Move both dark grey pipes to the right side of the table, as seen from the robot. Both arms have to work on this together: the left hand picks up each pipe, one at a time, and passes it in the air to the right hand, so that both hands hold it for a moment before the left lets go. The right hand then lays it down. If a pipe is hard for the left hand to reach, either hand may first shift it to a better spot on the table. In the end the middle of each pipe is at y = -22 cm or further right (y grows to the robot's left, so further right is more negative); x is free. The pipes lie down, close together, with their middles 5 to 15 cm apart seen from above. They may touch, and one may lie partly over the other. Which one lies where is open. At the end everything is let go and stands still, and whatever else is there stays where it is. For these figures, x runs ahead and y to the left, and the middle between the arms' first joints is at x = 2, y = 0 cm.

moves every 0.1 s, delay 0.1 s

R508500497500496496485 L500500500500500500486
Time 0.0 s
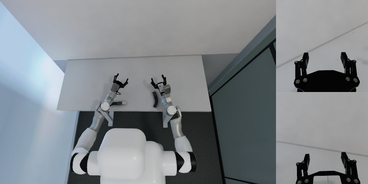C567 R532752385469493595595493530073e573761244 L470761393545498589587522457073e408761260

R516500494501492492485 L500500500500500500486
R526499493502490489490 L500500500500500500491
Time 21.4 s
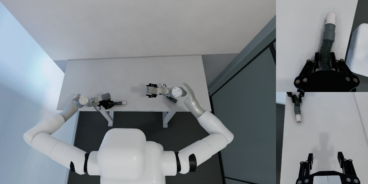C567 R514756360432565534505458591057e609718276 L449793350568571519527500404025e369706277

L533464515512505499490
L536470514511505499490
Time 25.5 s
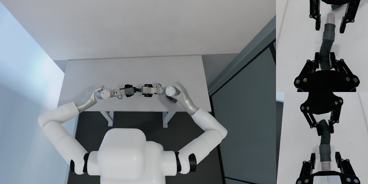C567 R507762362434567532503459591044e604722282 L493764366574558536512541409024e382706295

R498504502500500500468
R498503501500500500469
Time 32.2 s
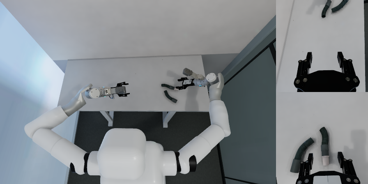C567 R572770379432569524535501594057e605711287 L481747360574558535512540409058e373699285

R502496500
hold
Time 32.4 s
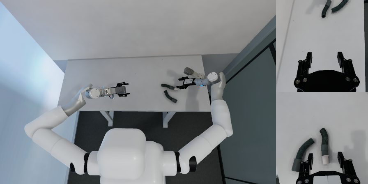C567 R573768379432569524534501594057e606709286 L481747360574558535512540409058e373699285

hold
hold
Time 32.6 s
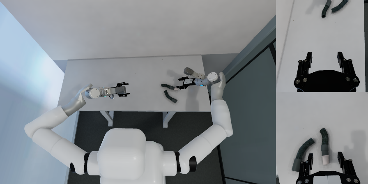C567 R573768379432569524534501594057e606709286 L481747360574558535512540409058e373699285

hold
hold
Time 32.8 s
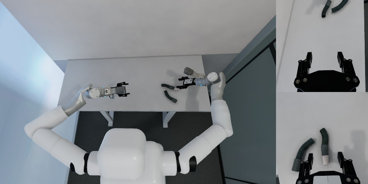C567 R573768379432569524534501594057e606709286 L481747360574558535512540409058e373699285

hold
hold
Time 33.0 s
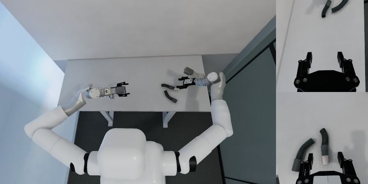C567 R573768379432569524534501594057e606709286 L481747360574558535512540409058e373699285

hold
hold
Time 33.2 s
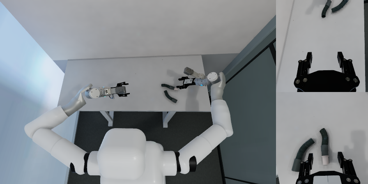C567 R573768379432569524534501594057e606709286 L481747360574558535512540409058e373699285

hold
hold
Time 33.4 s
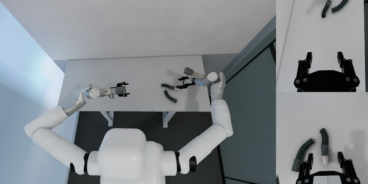C567 R573768379432569524534501594057e606709286 L481747360574558535512540409058e373699285

hold
hold
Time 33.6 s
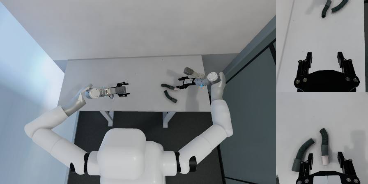C567 R573768379432569524534501594057e606709286 L481747360574558535512540409058e373699285

done
